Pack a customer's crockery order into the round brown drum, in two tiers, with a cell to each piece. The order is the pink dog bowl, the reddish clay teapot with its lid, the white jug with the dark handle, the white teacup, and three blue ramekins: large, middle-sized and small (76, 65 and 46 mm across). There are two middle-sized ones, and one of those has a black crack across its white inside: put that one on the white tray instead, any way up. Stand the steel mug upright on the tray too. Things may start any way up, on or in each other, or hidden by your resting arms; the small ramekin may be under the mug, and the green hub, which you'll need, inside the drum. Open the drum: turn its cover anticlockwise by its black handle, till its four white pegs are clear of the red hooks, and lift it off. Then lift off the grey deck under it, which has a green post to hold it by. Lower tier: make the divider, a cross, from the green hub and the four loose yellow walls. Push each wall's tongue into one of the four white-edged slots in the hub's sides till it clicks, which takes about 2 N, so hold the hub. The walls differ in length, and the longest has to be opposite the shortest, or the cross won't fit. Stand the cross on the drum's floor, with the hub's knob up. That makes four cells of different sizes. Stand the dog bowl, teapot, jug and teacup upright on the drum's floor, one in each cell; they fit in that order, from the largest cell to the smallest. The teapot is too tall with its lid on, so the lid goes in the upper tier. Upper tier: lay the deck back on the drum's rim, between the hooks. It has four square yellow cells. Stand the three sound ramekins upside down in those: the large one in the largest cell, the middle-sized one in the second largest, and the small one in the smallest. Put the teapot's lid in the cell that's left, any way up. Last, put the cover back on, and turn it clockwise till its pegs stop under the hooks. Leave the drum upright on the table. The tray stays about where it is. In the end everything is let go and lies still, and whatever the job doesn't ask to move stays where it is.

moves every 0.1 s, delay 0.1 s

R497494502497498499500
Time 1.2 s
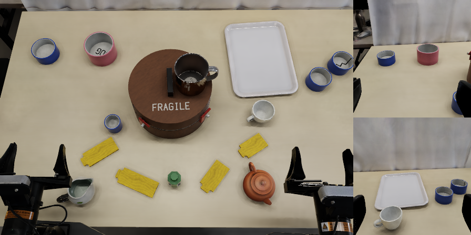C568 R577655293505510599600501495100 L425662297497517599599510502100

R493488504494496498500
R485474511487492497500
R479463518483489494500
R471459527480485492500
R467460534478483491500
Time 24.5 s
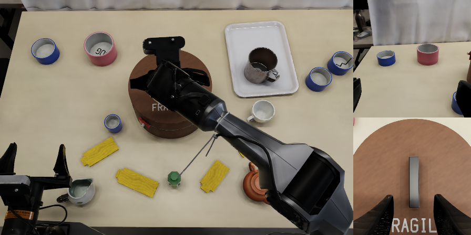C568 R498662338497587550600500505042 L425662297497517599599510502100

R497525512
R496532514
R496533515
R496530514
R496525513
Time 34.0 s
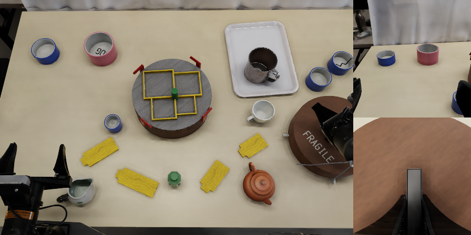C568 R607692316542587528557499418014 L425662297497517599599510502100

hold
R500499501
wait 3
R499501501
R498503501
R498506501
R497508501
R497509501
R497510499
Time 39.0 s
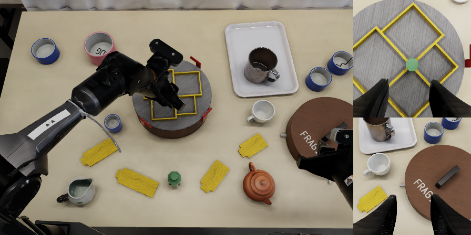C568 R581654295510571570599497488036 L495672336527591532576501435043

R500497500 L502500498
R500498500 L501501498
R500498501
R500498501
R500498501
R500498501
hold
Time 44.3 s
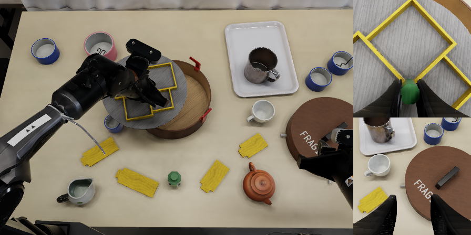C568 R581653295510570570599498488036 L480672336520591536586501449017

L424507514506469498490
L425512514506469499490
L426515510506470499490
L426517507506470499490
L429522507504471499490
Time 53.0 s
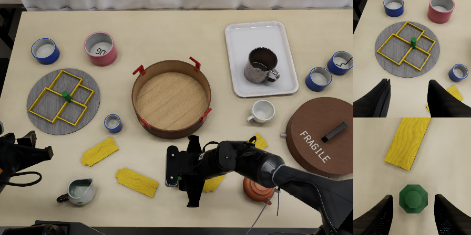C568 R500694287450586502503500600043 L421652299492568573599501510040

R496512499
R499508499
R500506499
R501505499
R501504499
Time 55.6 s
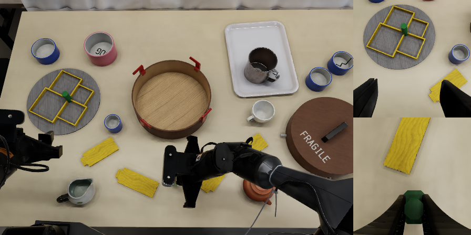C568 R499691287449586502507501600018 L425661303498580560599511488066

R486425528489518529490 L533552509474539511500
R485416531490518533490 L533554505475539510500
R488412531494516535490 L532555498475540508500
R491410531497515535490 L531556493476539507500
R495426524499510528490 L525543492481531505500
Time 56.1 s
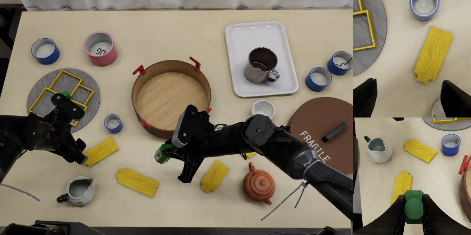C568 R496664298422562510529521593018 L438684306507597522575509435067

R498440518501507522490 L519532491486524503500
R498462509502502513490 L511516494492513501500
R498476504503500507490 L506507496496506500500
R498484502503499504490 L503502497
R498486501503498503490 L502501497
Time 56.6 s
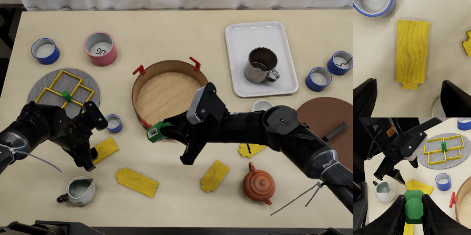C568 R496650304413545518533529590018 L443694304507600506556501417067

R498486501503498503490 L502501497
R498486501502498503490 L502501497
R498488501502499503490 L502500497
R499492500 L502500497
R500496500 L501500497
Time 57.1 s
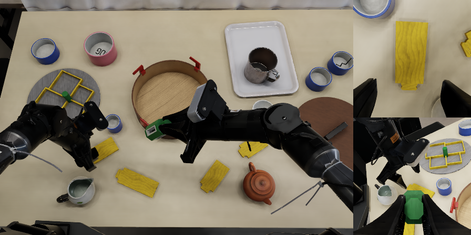C568 R495647304411543518532528591018 L443694304507600505555501417067

L500500498
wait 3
L499504499
L499508499
L499517499
L499525499
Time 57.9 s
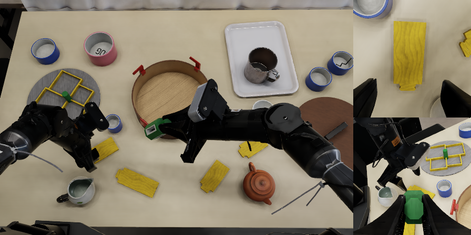C568 R495646304411542518531528591018 L444695304507600504555500417067

L499529500
L499530501
L499527501
L499525501
L499520501
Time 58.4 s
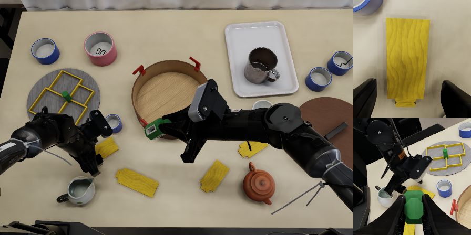C568 R495646304411542518531528591018 L443706303507600504555499417067

L499516501
L498511501
L498508501
L498505500
L499504500
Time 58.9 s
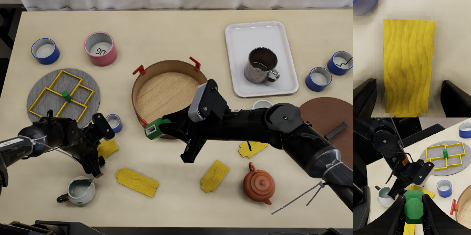C568 R495646304411542518531528591018 L444710303507600504555499416067

L499503499
L498503499
L498503500
L498503500
L498503499
L498503499
L498503499500500500467
L498503500500500500467
L498503499500500500480
L499503498500500500492
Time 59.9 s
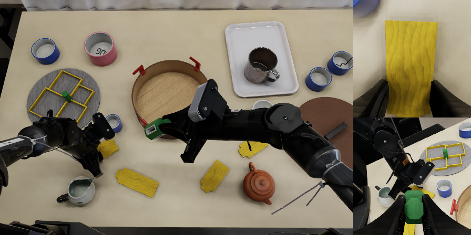C568 R495646304411542518531528591018 L444710304508600505554500416043

L499503498500500501492
L499503498500500501492
L498503498
L498503498
L498503498
L498503498
L498503498
L498503498
L498503498
L498503498
L498500498
L498496499
L498489499
L498482498
L498476499
L499472501
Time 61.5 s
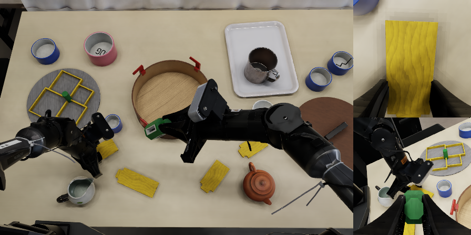C568 R495646304411542518531528591018 L443708303507600504555500416043

L499470503
L499468503
L504465506502496498490
L510462509503492495490
L523457520506483487490
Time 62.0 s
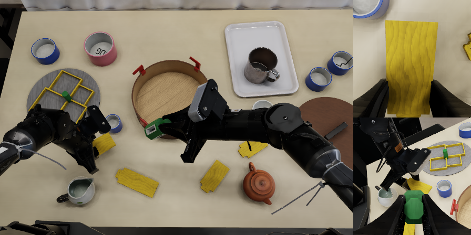C568 R495646304411542518531528591018 L444697304508600505556500417043

L535453529509475480490
L544447535509469474490
L547443537508467470490
L548440535505466467490
L548438533503467465490
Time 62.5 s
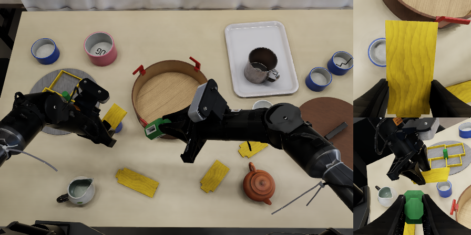C568 R495646304411542518531528591018 L458680315532593520580486441043

L546438530500467463490
L543438527497468462490
L538440523493469462490
L535441520491471462490
L529450510491476467490
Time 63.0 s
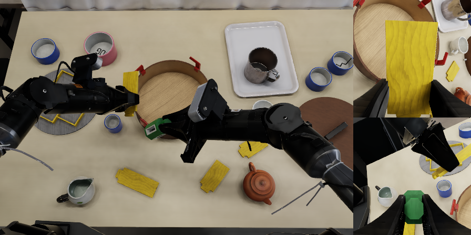C568 R495646304411542518531528591018 L476660326559573535580443483043

L525459501492481473490
L519474489496489483490
L514487480499494491490
L510494478501498496490
L508496479
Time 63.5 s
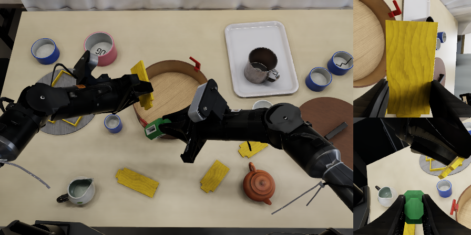C568 R495646304411542518531528591018 L484651323569559542563423505043

L505495485
L503494489
L502493495
L501492498
L501492499
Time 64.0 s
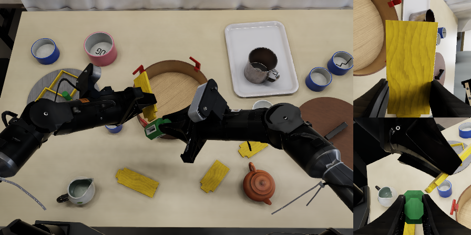C568 R495646304411542518531528591018 L486652318569559542563422506043

L500492499
L500492499
L500492500
L501493500
L501495500
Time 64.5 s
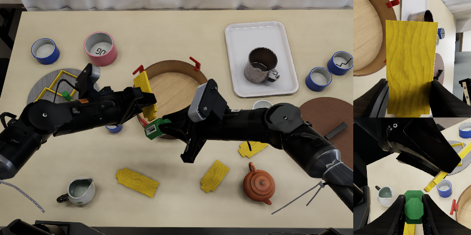C568 R495646304411542518531528591018 L486651318569558543562422505043

L500497500
L500498501
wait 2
L502499500
L504499499501500502490
L504499499
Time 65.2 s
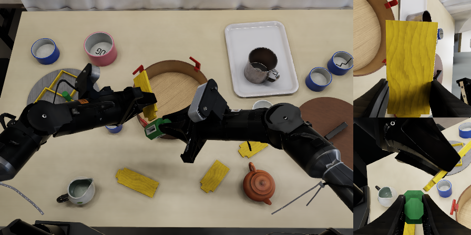C568 R495646304411542518531528591018 L487650318569558543562422504043

hold
hold
hold
hold
hold
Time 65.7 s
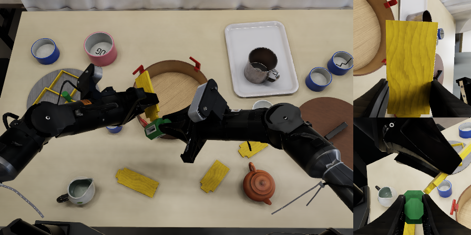C568 R495646304411542518531528591018 L487650317569558544563422505043

L499501500
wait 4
L500500499
L500500498
L501500497
L501501496
L502502495
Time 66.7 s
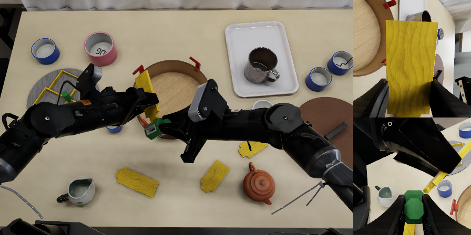C568 R495646304411542518531528591018 L487649317569558544563423504043

L502504494
R500501501 L502505492499500499490
L503505490
L503506490
R499501504 L505507488
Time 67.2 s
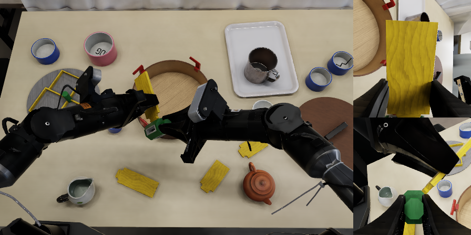C568 R495646304411542518531528591018 L487649316568557546563422503043

R498500506 L506507485497502500490
R498500507 L507508485497502500490
R498499509 L507508484496503500490
R498499511 L508508482496504500490
R498499509 L508508484495505500490
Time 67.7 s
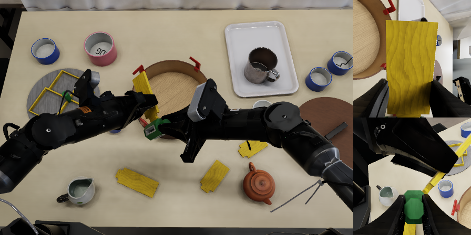C568 R495646304411542516530528591018 L487649316566555550562422504043

R499499506 L508508486495505500490
R500499503 L508507488494506500490
R501500500 L507507490494506500490
L507507491495506500490
L507508491495505500490
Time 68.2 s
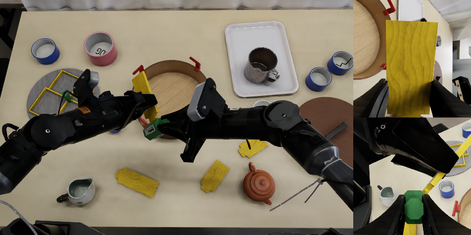C568 R494646304410542516529528591018 L487649316567555550562422503043

L506508492495504500490
L505508492495504500490
L505508492495504500490
L506507492495504500490
L505506493496504500490
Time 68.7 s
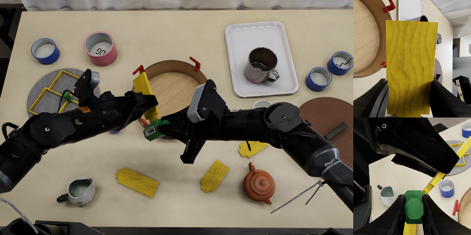C568 R495647303411542516530528591018 L487649316567556548562422504043

R500499502 L505505493497503500490
R500498502 L504503493498503500490
R500498502 L504503494
R500498502 L504503494
R500498502 L503502497
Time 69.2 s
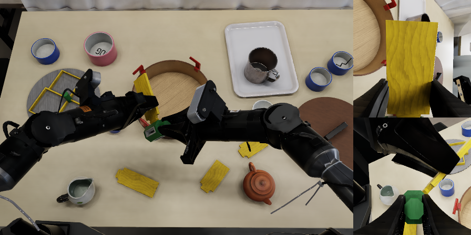C568 R495647303411542516530528591018 L487650316568557547563422504043

R500498502 L502502500
R500498502 L500502501
R500498501 L498502503498501500490
R500498501 L497503501
R500498501 L496504500498499501490
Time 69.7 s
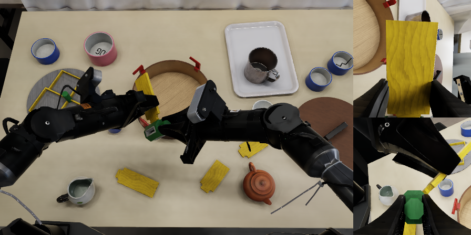C568 R495647303411542517530528591018 L487650316569557545562422504043

L496504500
L497504500
L497504500
L497504501
L497504501
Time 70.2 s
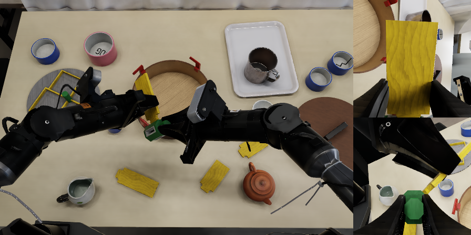C568 R495647303411542517531528591018 L487650316569557544562421506043

L497503500
L497503500
L497503500
L498502501
L498501501
R500502499 L499500502
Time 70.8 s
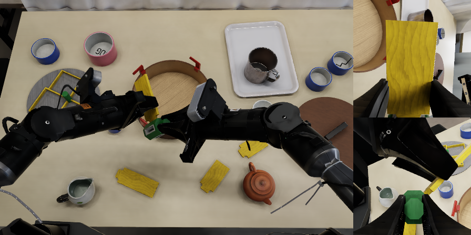C568 R494646304411541517531528591018 L487651316568559544563422506043

R500502499 L499500502
R500502499 L499500501
R500502499 L499500501
R500502499 L499500501
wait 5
R500501501 L501501498
R500501504 L502501495
R500501504 L502501494501501500490
R499499506 L504500492
R499498507 L505499490
R499497509 L505499490
R499496509 L505498490
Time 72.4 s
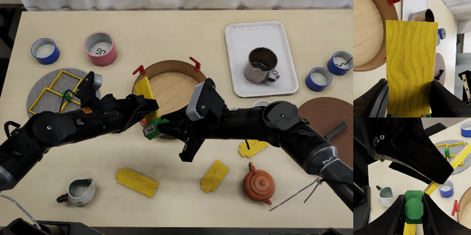C568 R494647304411542516530529591018 L487652315568558545563423506043

R499496509 L506498488
R499496510 L507498487
R500496509 L508499486500504500490
R500497509 L509499486499505500490
R501497506 L508499489499505499490
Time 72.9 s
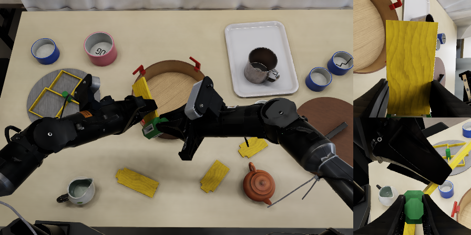C568 R494647305411542515529528592018 L486652315566558549563423507043

R501497503 L507498492499505499490
R501497503 L507498492499506499490
R502498500 L506497495498505499490
R503499498 L505497497498505500490
R503499499 L505497498498504500490
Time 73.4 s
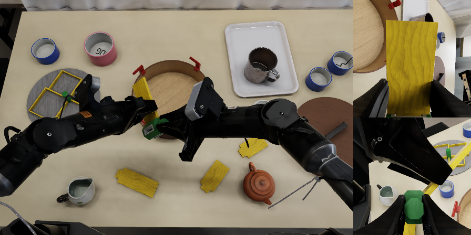C568 R494647304411542515529528592018 L487651314566558547563423506043

R502499501 L504497499499503500490
L503497500
L503497500
L503498500
L503498500
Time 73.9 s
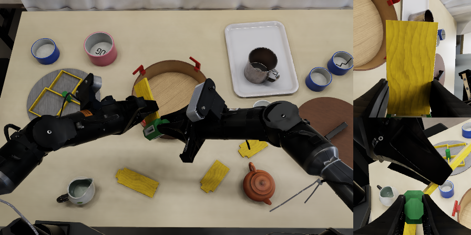C568 R494646304411542516530528591018 L487651314567558546563423505043

L502498499
L502498499
L502499499
hold
hold
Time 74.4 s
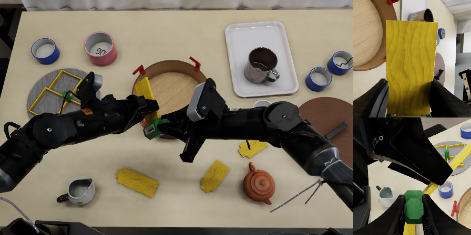C568 R494646304411542517530528591018 L487651314567558545563423505043

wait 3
L501499499500501499514
L501499499500501499511
L500499499500500499507
R499501496 L498498505501497499500
R498500493499496500490 L496498507501496499500
